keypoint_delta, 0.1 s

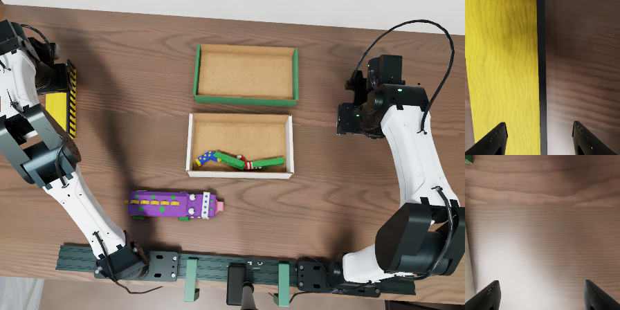R 297 772 332, 0 97 24, 100 0 -4, 56. L -461 843 472, -4 96 26, 99 0 12, 46. Camera 925, 1 95 31, 100 -1 0

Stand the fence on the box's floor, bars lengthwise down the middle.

R500500500495500500504500500 L502521495508502494499504491
